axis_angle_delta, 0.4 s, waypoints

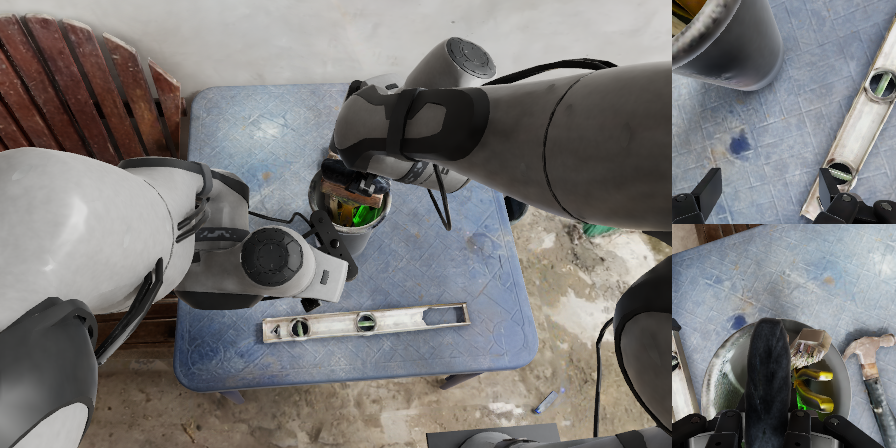R 504 -110 263, 9 31 -95, 94 -34 -2, 29. L 364 -1 159, 26 -8 -96, -88 -43 -20, 78. Camera 78 -11 1005, 42 -7 -91, -7 -100 5

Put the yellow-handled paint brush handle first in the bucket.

right position: -0.2 0.3 -3.5; rotation: 0.33 -0.95 0.01 1.5; gripper: 0.0
left position: -3.2 -5.1 -5.6; rotation: 0.00 0.46 -0.89 15.0; gripper: 7.7
